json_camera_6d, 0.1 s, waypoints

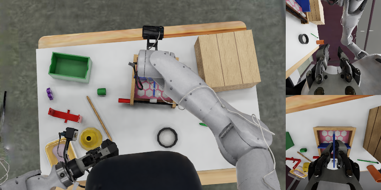R 43 -106 1280, 2 -9 100, 100 5 -2, 6. L -89 157 1116, 87 -48 8, 0 -17 -99, 25. Camera 1345, 0 -17 -99
{"right": {"position": [0.043, -0.106, 1.280], "rotation": [0.045, -0.995, -0.092, 0.999, 0.047, -0.018], "gripper": 0.006}, "left": {"position": [-0.089, 0.157, 1.116], "rotation": [-0.489, -0.860, 0.144, 0.002, -0.166, -0.986], "gripper": 0.025}}

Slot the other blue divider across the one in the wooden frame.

{"right": {"position": [0.043, -0.106, 1.280], "rotation": [0.036, -0.995, -0.090, 0.999, 0.037, -0.013], "gripper": 0.000}, "left": {"position": [-0.088, 0.157, 1.116], "rotation": [-0.493, -0.858, 0.147, 0.003, -0.171, -0.985], "gripper": 0.025}}
